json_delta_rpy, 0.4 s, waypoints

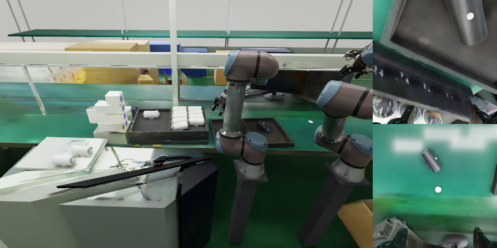R 373 -331 381, 50 -3 -87, -1 100 -5, 88. L 402 445 103, -37 51 -78, -82 -58 1, 75. Camera -861 599 796, 85 4 -53, 5 -100 0

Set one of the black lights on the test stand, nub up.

{"left": {"position": {"x": 37.9, "y": -106.8, "z": -49.2}, "rotation": {"roll": 0.4, "pitch": 0.3, "yaw": 27.3}, "grip": 0.85}}
